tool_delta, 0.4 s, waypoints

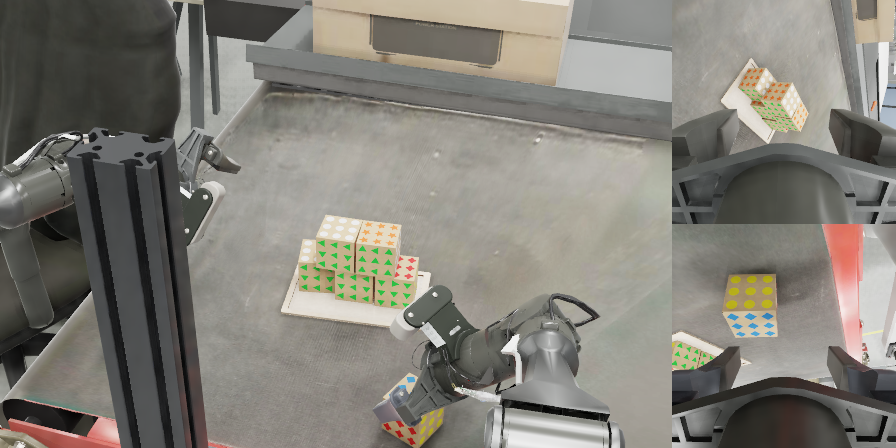R 88 807 780, -52 75 40, -63 -3 -77, 86. L -159 682 988, 53 58 62, 49 -81 33, 85. Camera 913, 0 59 81, 100 0 0

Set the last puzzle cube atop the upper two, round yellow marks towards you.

R515481499506496494501 L499500504500500499501
